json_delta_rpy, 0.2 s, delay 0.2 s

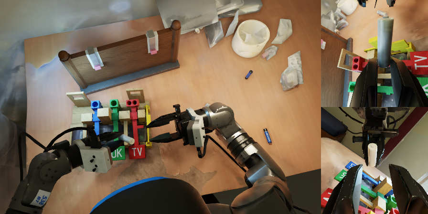R 222 -53 141, 11 99 7, 78 -13 61, 30. L 247 23 120, 11 -88 -46, -79 20 -58, 13. Camera 90 -14 687, 32 -14 -94, -40 -92 0

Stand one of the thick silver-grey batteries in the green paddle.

{"left": {"position": {"x": -0.1, "y": -2.7, "z": -1.0}, "rotation": {"roll": -1.5, "pitch": -0.1, "yaw": 0.3}, "grip": 0.00}}
